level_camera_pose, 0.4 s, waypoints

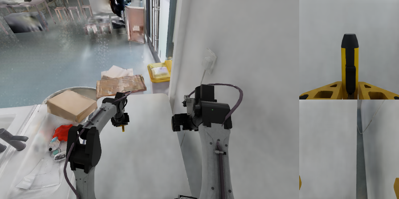R 159 494 339, -3 88 47, 100 1 6, 94. L -177 712 494, 1 98 21, 98 -5 20, 14. Camera 815, -1 71 71, 100 1 0
R540623335497588547600501506094 L456678374501598521598495520014

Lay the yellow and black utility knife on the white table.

L497688360497598519599501510008
